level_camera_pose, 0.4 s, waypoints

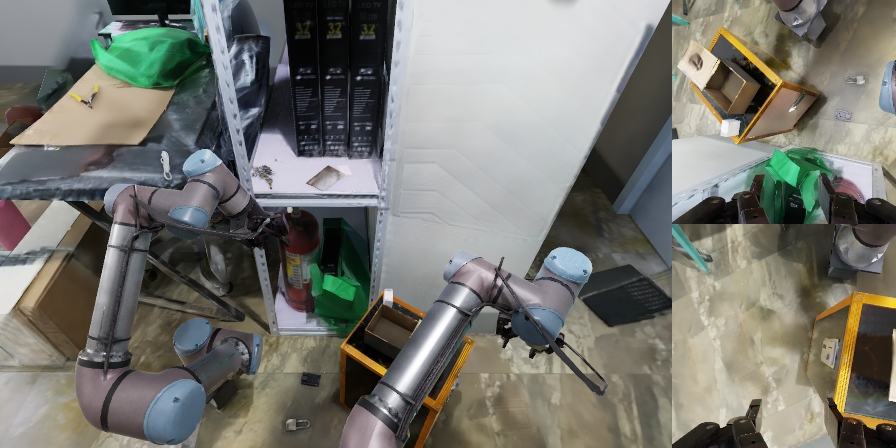R 439 881 479, 1 100 0, -90 1 45, 56. L -154 778 715, 45 89 4, -89 46 -7, 50. Camera 1472, 0 70 72, 100 0 0
R610720370501600500410501545056 L461695429545589504411546493050

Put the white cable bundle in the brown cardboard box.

R617717366501600500410501544056 L428674442517598507405518476050
